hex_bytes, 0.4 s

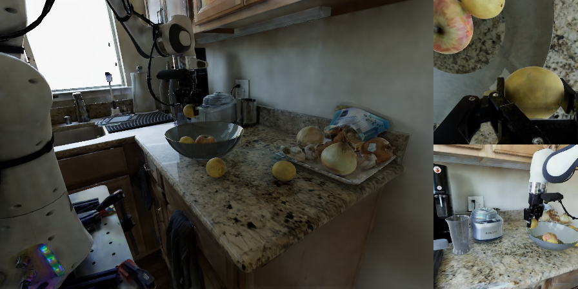R -117 187 865, 2 100 0, -79 1 61, 60. Camera 333, -2 36 93, 100 5 0

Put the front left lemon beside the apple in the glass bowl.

8306EF90E7E281546DC61
